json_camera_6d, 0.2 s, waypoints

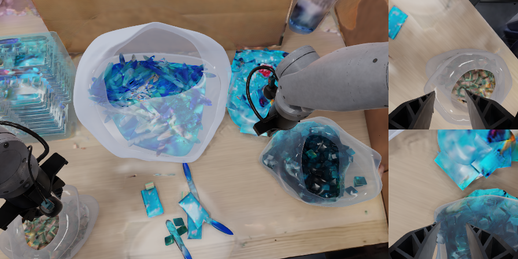R 196 3 812, 0 36 93, 88 -45 17, 25. L -275 139 630, 0 46 89, -56 73 -38, 30. Camera 843, 0 -47 -88
{"right": {"position": [0.196, 0.003, 0.812], "rotation": [-0.482, -0.816, 0.320, 0.876, -0.450, 0.173], "gripper": 0.025}, "left": {"position": [-0.275, 0.139, 0.630], "rotation": [0.826, 0.500, -0.259, -0.564, 0.732, -0.383], "gripper": 0.030}}

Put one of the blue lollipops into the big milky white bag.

{"right": {"position": [0.119, 0.023, 0.836], "rotation": [-0.449, -0.838, 0.311, 0.894, -0.418, 0.164], "gripper": 0.025}, "left": {"position": [-0.275, 0.138, 0.630], "rotation": [0.827, 0.501, -0.257, -0.563, 0.731, -0.386], "gripper": 0.029}}
